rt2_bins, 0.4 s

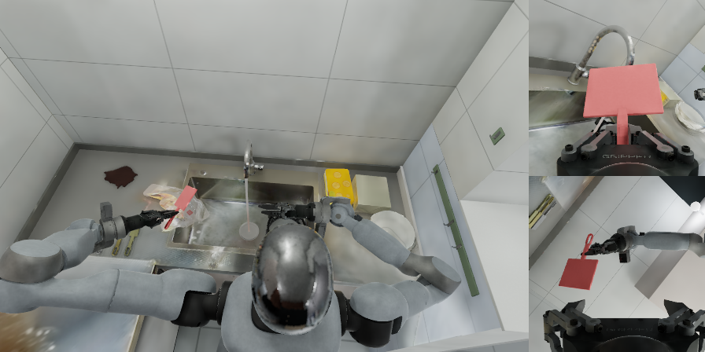R 332 83 545, -10 99 13, -62 -16 77, 101. L 333 396 473, 56 -73 -39, -52 -67 52, 14. Camera -149 42 1443, 57 3 -82, 8 -100 2

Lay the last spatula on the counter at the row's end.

0 128 128 128 129 128 128 0 125 171 109 147 131 140 255
